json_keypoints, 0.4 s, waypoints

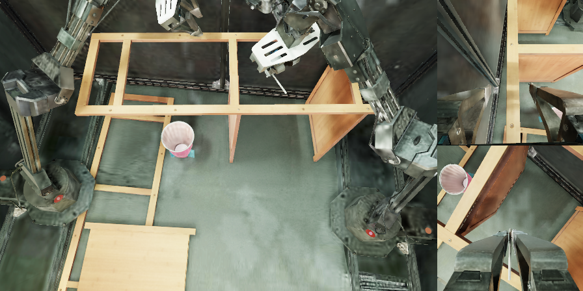R 236 -111 386, 13 20 -97, 64 -77 -7, 3. L 362 61 381, 7 -63 -78, -99 -10 0, 50. Camera -155 -27 890, 38 2 -93, 9 -100 1
{"right": {"points": [220.4, -134.5, 503.0, 228.3, -101.8, 387.3, 243.3, -119.8, 385.6]}, "left": {"points": [354.3, 136.1, 473.8, 327.6, 57.1, 380.7, 397.4, 64.4, 380.9]}}

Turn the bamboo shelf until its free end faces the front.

{"right": {"points": [208.1, -210.0, 510.1, 212.3, -187.3, 392.0, 225.1, -202.6, 391.1]}, "left": {"points": [352.5, 133.0, 442.3, 323.9, 53.8, 349.8, 394.2, 60.5, 349.3]}}
